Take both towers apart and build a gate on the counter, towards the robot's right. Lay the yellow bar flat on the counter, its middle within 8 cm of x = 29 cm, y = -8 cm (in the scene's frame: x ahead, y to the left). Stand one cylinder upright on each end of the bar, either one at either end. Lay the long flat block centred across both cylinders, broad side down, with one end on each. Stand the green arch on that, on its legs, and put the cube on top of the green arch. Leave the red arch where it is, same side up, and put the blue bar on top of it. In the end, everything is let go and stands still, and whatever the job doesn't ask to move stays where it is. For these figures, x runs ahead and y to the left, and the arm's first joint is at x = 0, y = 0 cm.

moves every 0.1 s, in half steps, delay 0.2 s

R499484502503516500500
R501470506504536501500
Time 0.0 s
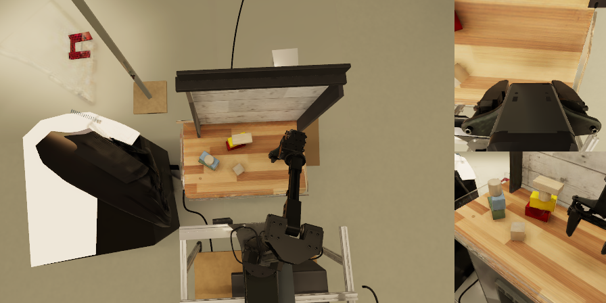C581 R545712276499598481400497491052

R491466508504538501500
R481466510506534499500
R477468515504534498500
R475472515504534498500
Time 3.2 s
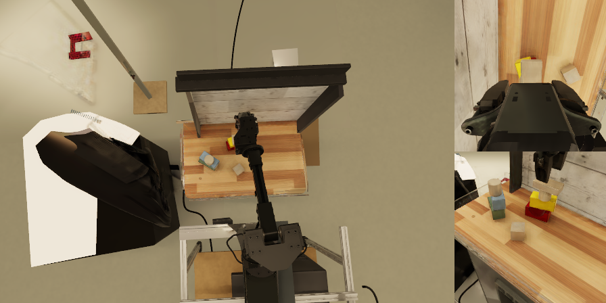C581 R514698291499600501488499599052

hold
hold
hold
hold
hold
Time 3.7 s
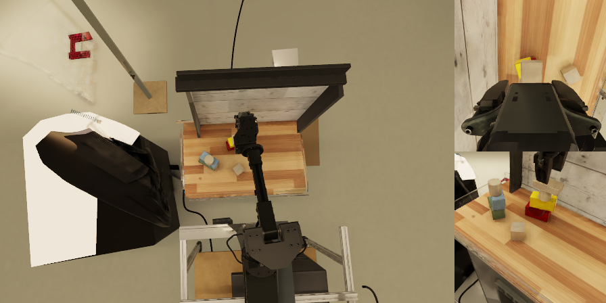C581 R514699291500600501488499599052

R501510496496500499500
R502522491
R501528493
R501530496
R499526494497498500492
R501520493496498499492
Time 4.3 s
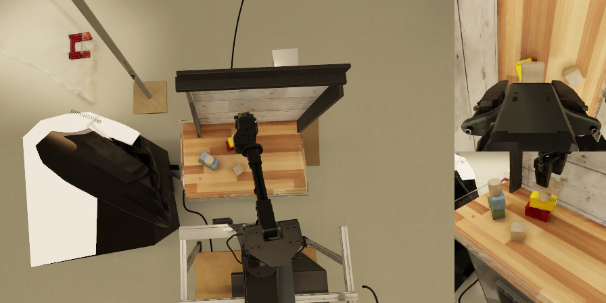C581 R514702291500600501488499599052

R502512494497500500471
R500506497498500499475
R501504496498500499487
R501504496499500502492
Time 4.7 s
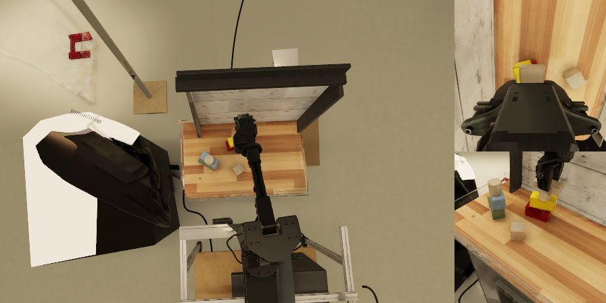C581 R514704291500600500488500599028

R501504496499500502492
R500504497500500500492
R498486499
R500470503502500501490
R499460502
R497454503
R497464503
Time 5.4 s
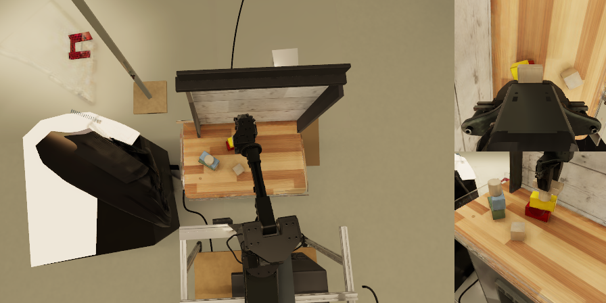C581 R514703290501600498488503599028

R499480502
R500490500
R499492502
R499492502
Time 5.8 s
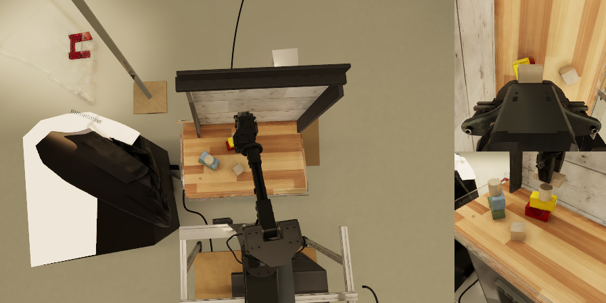C581 R514700290501600499488502599028

R500492500
R499492502
R499494502
hold
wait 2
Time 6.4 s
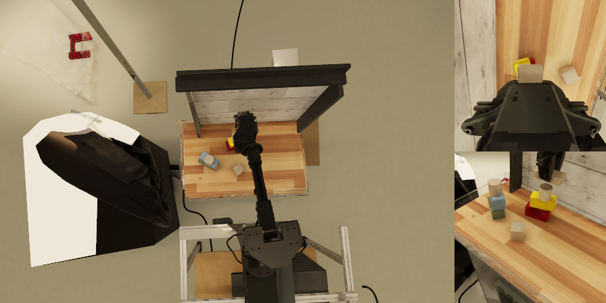C581 R514699291500600499488501599029

hold
R520502491500504500490
R540502483500508500490
R556502473500510500490
R571508467501512498490
R568508470503512500490
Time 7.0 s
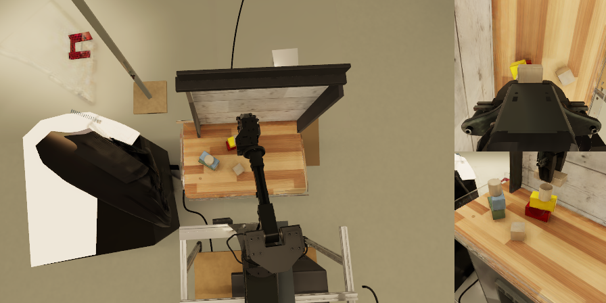C581 R518698288501600499490501599029

R565512468502510501490
R568520465500512503490
R570522462500514503490
R545514477502510501490
